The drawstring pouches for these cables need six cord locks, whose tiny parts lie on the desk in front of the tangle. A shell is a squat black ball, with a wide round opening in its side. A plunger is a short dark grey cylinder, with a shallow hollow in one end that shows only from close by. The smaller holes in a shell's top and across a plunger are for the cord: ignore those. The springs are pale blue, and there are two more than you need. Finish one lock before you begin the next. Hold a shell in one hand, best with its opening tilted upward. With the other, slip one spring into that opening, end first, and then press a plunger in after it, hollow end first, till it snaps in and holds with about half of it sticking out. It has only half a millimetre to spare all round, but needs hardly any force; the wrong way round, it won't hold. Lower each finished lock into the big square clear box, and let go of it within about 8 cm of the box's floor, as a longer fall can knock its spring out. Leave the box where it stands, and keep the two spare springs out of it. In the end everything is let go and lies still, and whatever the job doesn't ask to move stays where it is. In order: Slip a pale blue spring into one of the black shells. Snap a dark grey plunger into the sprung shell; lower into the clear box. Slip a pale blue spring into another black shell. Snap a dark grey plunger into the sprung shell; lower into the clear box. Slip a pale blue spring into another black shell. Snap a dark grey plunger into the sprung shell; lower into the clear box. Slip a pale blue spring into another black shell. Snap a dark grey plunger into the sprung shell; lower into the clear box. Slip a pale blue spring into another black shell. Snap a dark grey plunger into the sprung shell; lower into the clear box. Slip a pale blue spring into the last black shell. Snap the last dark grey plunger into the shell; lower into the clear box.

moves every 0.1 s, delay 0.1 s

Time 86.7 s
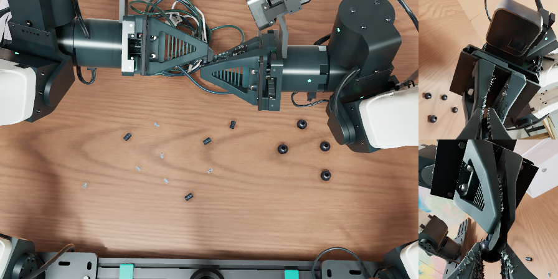C571 R493623313400502504505562579014 L492615318599510497506416447006

R500497500 L501497497526503501500
R500497499 L500499497523503501500
R500497499 L500499497522502501500
R500497500 L500499497518501500500
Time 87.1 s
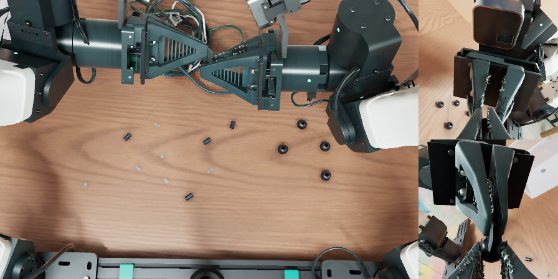C571 R493623314400502505505562579014 L492615317599510496504429430006

R500497499 L500499496514501500500
R500498499 L499499498510500500500
R500498499 L499498499507500501500
L499499499505500501500
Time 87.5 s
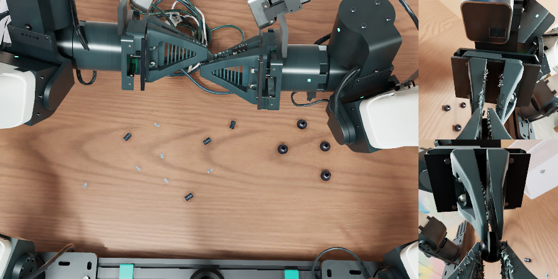C571 R493623314400502505505561579014 L492615317599510495503436423006

L500498499505500500500
L500498500504499500500
hold
hold
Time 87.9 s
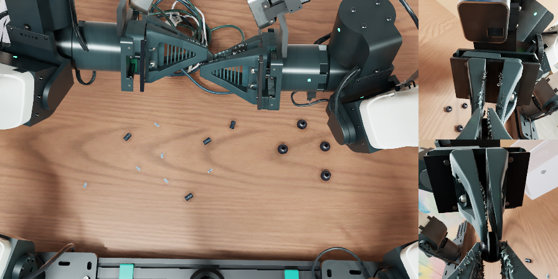C571 R493622314400502505505561579014 L491615316599510495503439421006

hold
hold
hold
hold
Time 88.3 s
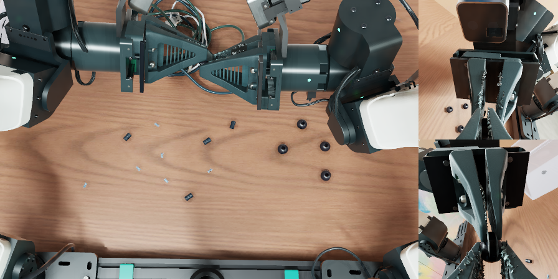C571 R493622314400502505505561579014 L491615316599511496503440420006

hold
hold
R500501500500499500517
R500501500500499499517
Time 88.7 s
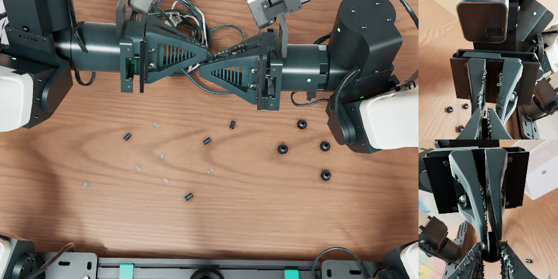C571 R493622313400502505505561579017 L491615316599511496503440420006

R500501500499500499510
R500503500 L501495501
R501507499 L501492503
R501508498 L500489504
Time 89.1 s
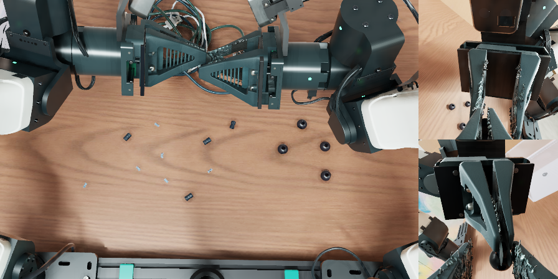C571 R493621313400501504504560580030 L491616316599512498505439421006

R506511497 L497486507
R510513497498501499500 L493483509504501499500
R519515502498504499500 L484481516505498498500
R525517507497507499500 L473479523507494498500
